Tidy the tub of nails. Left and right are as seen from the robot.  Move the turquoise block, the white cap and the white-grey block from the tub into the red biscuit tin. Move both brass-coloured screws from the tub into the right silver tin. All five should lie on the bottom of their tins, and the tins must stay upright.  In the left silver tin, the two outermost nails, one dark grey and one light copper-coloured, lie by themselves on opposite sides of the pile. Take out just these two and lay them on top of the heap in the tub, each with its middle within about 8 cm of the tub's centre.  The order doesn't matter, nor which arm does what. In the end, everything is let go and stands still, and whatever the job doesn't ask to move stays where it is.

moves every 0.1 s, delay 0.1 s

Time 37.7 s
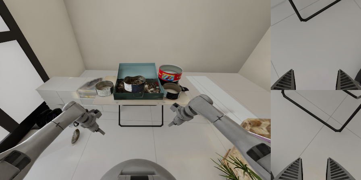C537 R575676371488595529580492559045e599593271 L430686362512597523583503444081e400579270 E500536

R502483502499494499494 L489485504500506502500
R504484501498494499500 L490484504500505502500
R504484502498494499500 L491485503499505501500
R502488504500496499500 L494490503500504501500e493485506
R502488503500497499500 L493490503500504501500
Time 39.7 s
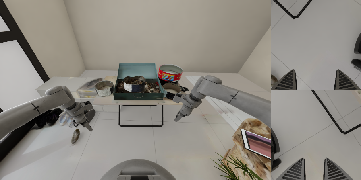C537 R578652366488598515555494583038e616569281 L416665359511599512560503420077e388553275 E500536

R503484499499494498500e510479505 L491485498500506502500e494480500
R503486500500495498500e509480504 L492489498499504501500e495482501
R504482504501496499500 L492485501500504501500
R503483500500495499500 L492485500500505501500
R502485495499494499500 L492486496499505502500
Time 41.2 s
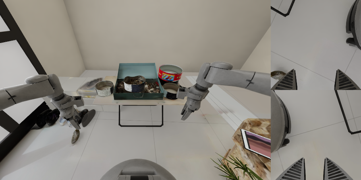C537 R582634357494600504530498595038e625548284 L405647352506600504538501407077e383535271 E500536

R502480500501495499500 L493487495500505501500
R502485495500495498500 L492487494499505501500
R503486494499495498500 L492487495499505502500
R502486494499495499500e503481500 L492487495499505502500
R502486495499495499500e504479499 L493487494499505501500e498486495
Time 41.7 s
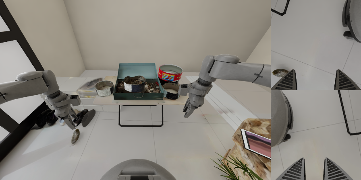C537 R583628353496600500522500598038e626542284 L401642348504600502530501405077e382531269 E500536

R501483505502497499500 L495492497500503501500e499488497
R500485503502496499500 L495486503502503501500
R502488495500495498500 L494486499501504501500
R502487493499495498500e502484499 L493487494499505501500
R502486494499495498500e502480499 L492487494499505502500
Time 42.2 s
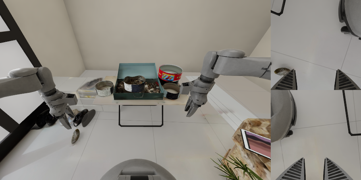C537 R584623351499600500515501599038e627536283 L398639344502600499523498403077e381526267 E500536

R500480501501495499500 L493480503500505502500
R499485503501496500500 L496475514505503501500
R499489497500496499500 L495472516506503500500
R500493496 L495482508505503500500
R498493500 L497480514506502500500e500478495
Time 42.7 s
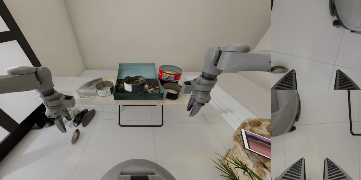C537 R584617351501600500509500600038e628530282 L396638339499600493518493402077e381519268 E500536

R499498500e500493501 L499478520507501499500e500484495
R499500498e500494500 L500480521507500499500
R499496504 L500491510503500500500
R499498503 L501494506
L501497504
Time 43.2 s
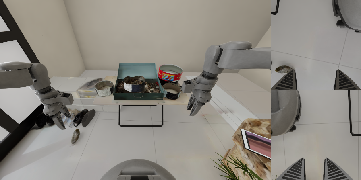C537 R584616350501600500509500600038e628528283 L395632344500600499517499401077e381514267 E500536

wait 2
B505500500
B510499500
B515499500
B519498500
B521498500
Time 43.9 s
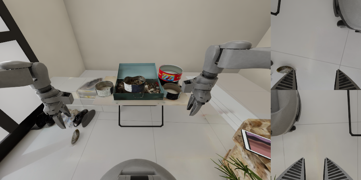C537 R584616352501600500508500600038e628528284 L396632345500600499517499401077e381513269 E500536

B521497500
B522497500
B522496500
B522496500
B522496500
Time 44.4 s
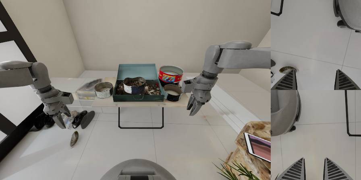C538 R577616351500600500508500600038e621528283 L388633345500600499517499401077e374514268 E500536

B522496500
B522496500
B521496500
B521496500
B521496500
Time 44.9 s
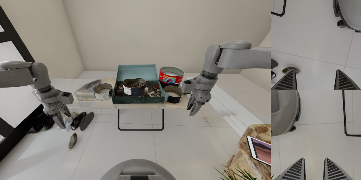C537 R583620352500600500509500600038e627532284 L395636347500600499516499401077e380518271 E500536

B522496500
B522496500
B522496500
B522496500
B522496500
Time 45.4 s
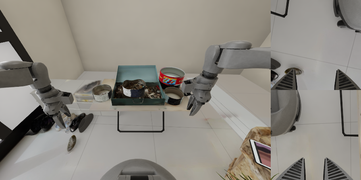C537 R581618346500600500510500600038e624530277 L393634342500600499515499401077e377516266 E500536

B522495500
B522495500
B522495500
B521496500
B521496500
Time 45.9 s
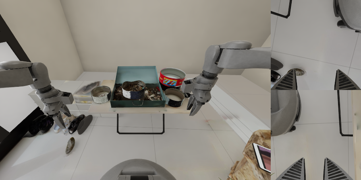C537 R583618351500600500508500600038e627529283 L395634344500600499517499401077e380515268 E500536

B521496500
B521496500
B522496500
B522496500
B522496500
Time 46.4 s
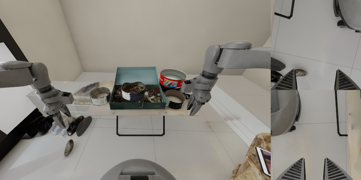C537 R584617350500600500509500600038e628528282 L396633344500600499516499401077e381514268 E500536

B522496500
B522496500
B522496500
B522496500
B522496500
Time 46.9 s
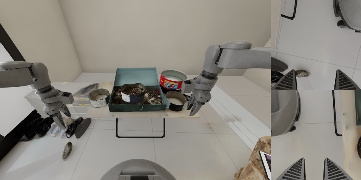C537 R581617355500600500508500600038e625528287 L392633347500600499517499401077e378514271 E500536

B522496500
B521496500
B521496500
B521496500
B522496500
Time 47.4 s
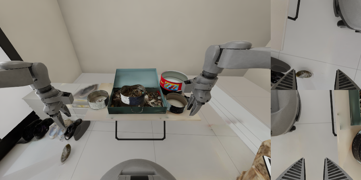C537 R582615354500600500506500600038e627526287 L393631343500600499519499402077e381512266 E500536

B522496500
B522496500
B522495500
B522495500
B522495500
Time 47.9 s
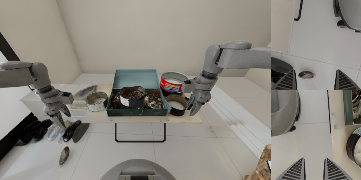C536 R585613350500600500507500600038e630525283 L397629340500600499518499402077e384510263 E500536

B522496500
B521496500
B521496500
B521496500
B521496500
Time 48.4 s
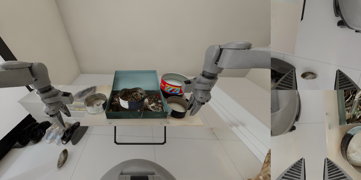C537 R580615351500600500509500600038e624526283 L391631345500600499516499401077e377512269 E500536

B522496500
B522496500
B522496500
B522496500
B522496500
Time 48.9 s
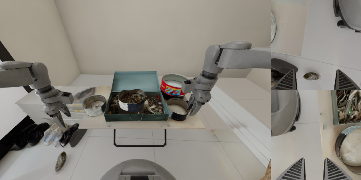C536 R583614355500600500507500600038e628526287 L395630345500600499518499402077e382511268 E500536

B522496500
B522496500
B522496500
B521496500
B521496500
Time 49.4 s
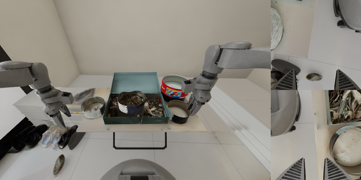C538 R584620350500600500508500600038e629532282 L396636342500600499518499402077e382518265 E500536

B521496500
B521496500
B522496500
B522496500
B522496500
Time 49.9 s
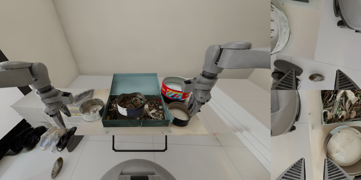C537 R584617351500600500508500600038e628528283 L396633344500600499517499401077e382514267 E500536

B522496500
B522496500
B522495500
B522495500
B522495500
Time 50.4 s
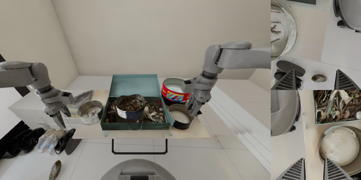C537 R584615353500600500509500600038e628527285 L396631347500600499517499401077e381512271 E500536

B521496500
B521496500
B521496500
B522496500
B522496500
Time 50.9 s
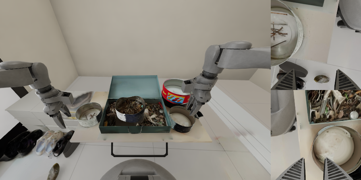C537 R584614355500600500508500600038e628526287 L395631347500600499518499402077e382512270 E500536

B522496500
B522496500
B522496500
B522496500
B522496500
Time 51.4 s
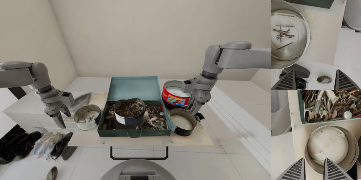C537 R587615353500600500508500600038e631527285 L398632346500600499517499401077e384513270 E500536

B521496500
B521496500
B521496500
B521496500
B522496500
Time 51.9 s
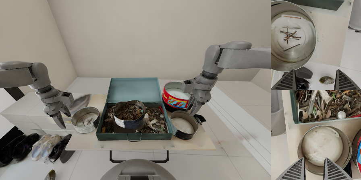C537 R588621350500600500508500600038e632533282 L399637344500600499517499401077e385518267 E500536

B522496500
B522496500
B522496500
B522496500
B522496500
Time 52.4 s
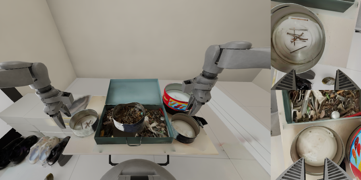C537 R582618351500600500508500600038e626530283 L394634343500600499517499401077e380516267 E500536

B522496500
B522495500
B521495500
B521495500
B521496500
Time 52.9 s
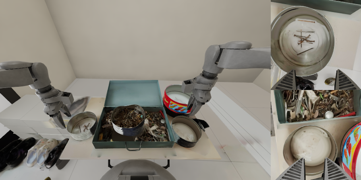C537 R583618351500600500508500600038e627529283 L394634344500600499517499401077e380515267 E500536

B522496500
B522496500
B522496500
B522496500
B517496500
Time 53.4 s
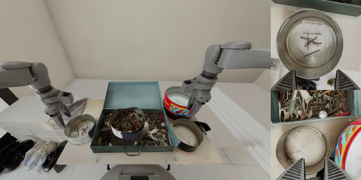C537 R583618349500600500508500600038e626529281 L394634342500600499517499401077e380515266 E500536

B512497500
B507497500
hold
hold
hold
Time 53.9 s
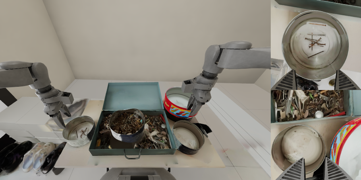C537 R582617351500600500508500600038e625528284 L393633344500600499517499401077e379514267 E500536

hold
R498500501e499499502
R491499505500498500500e495497509
R481498510500495499500e490493518
R471496516500492499500e483489528
R461495519500490499500e477486535
R452495520500489498500e470484539
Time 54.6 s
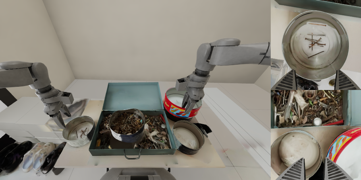C537 R571615356501600500499500600038e619524292 L393633344500600499517499401077e379514267 E500536

R444496519500487497500e462482542
R437496517500486498500e456481541
R432497513501486498500e450482538
R428498509501485497500e445483535
R426499503501485497500e441485530
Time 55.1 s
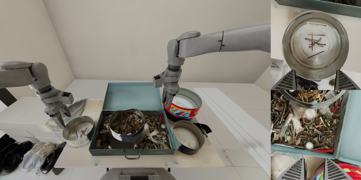C537 R540614363504600501478500597038e598516310 L393633344500600499517499401077e379514267 E500536

R426501497501486498500e441487524
R430503492500487498500e443489518
R436504489500488498500e446491513
R444505487501490499500e452493508
R454505487501492499500e461495504
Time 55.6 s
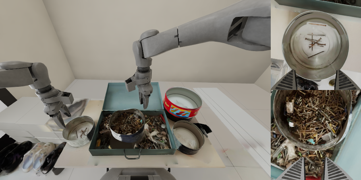C537 R507615359506600502458500591038e573511319 L393633344500600499517499401077e379514267 E500536

R466505489500493499500e470497502
R480504493500496499500e482499501
R493502497e493500500
hold
hold
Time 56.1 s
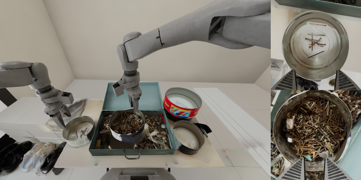C537 R498616356507600503452500588038e564510320 L393633344500600499517499401077e379514267 E500536

hold
hold
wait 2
R505517502500504502500e505512502
R519555504500514503500e515537505
R538588500498522501500e522559505
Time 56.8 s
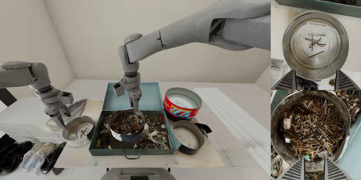C537 R499623359504600505460497592038e566515320 L393633344500600499517499401077e379514267 E500536

R543581492497519499500e519554502
R524543491498509499500e511529500
R507513495
R502503499
R502502500
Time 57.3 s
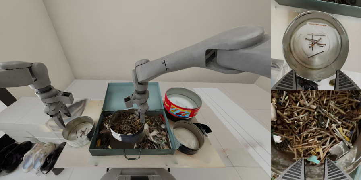C537 R510643357505600502475500597038e571529321 L393633344500600499517499401077e379514267 E500536

R502501500
R502501500
R501501500
hold
R501501500
R502501500
R501501500
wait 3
R502503499
R502504499
R501504499
R501503499
R502503500
R502504500
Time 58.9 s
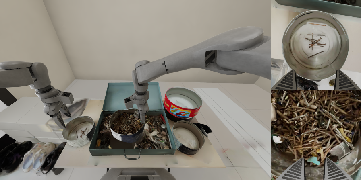C537 R510645356505600502475500597038e571530321 L393633344500600499517499401077e379514267 E500536

R502504500
R502504500
R502504501
R502504501
R502504501
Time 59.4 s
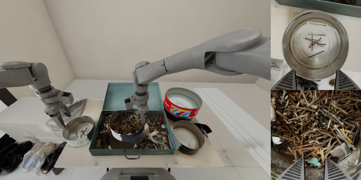C537 R510646356505600501475500597038e571530321 L393633344500600499517499401077e379514267 E500536

R502504500
R502504500
R502504501
R502504501
R502504500
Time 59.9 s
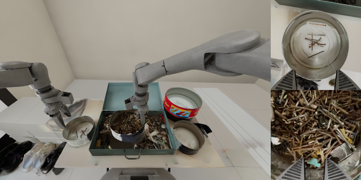C537 R510647356505600502476500597038e571531321 L393633344500600499517499401077e379514267 E500536

R502503500
R502502500
R502502500
R501502500
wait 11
R501501500500500500495
R501501500500500500495
R501501500500500500495
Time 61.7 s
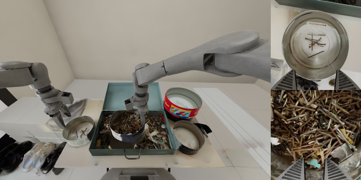C537 R510647356505600501475500597036e571531321 L393633344500600499517499401077e379514267 E500536

R501501501500500500495
R501501502500500500495
R501501502500500500495
R500500502500500500495
R500500501500500500495
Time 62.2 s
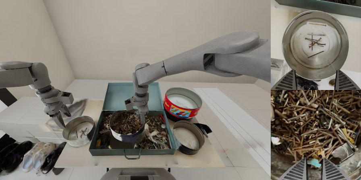C537 R510647356505600501476500597027e571531321 L393633344500600499517499401077e379514267 E500536

R500499500500500500495
R500498500500500500495
R500498500500500500495
R500499500500500500508
hold
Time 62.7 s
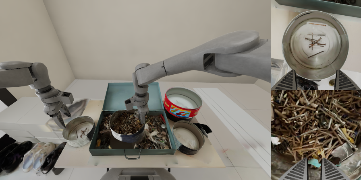C537 R510647356505600501476500597026e571530321 L393633344500600499517499401077e379514267 E500536

hold
hold
R499478502e500486500
R497440503e503461499
R496429502e503454498
R496456504e502471498
